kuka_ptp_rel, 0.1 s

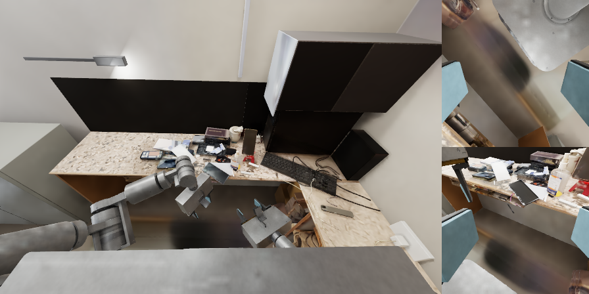R joints 75 -93 42 101 -46 -32 -143, 335 -127 158, 80 42 -42, 47 -88 0, 82. L joints -122 -104 155 -77 -33 96 57, 364 71 107, -10 -15 -98, -80 61 -1, 82. Torso joints 51. Base. Camera 72 1 774, 71 -2 -70, -2 -100 2

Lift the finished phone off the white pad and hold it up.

SET_base({forward 4.9, left 0.0, turn_left 0.00})
